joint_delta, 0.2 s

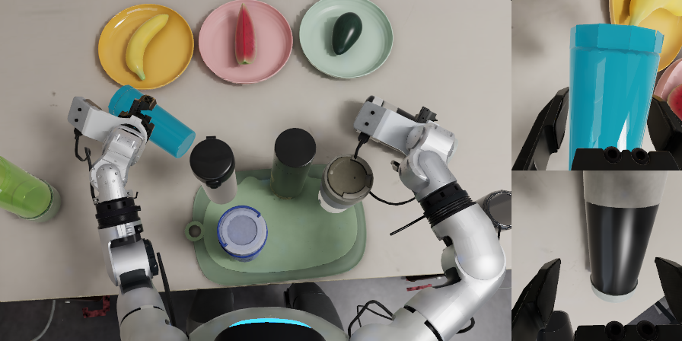R joints -67 -62 64 14 11 52 56, 363 -263 93, 34 -11 -93, 82 -44 36, 82. L joints -45 28 12 34 -93 37 59, 430 226 69, 65 -1 -76, 67 -48 57, 64. Camera 76 16 939, 27 0 -96, -1 -100 0

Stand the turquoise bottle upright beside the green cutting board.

R481511520516475523501501 L502499502490501497501459
